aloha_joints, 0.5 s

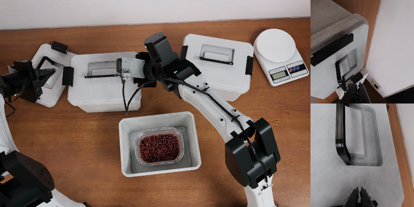R joints 33 124 106 -24 -24 -54, 459 125 174, 34 70 -63, 90 -6 42, 0. L joints 30 112 102 -59 50 -60, 441 355 227, 59 -55 -60, 74 5 67, 0. Camera 82 26 913, 33 3 -94, -3 -100 -4
[0.532, 1.952, 1.772, -1.024, 0.875, -1.040, 0.00, 0.568, 2.173, 1.844, -0.426, -0.418, -0.941, 0.00]

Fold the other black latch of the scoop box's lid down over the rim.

[0.528, 1.961, 1.762, -1.022, 0.901, -1.018, 0.00, 0.580, 2.193, 1.834, -0.427, -0.398, -0.931, 0.00]
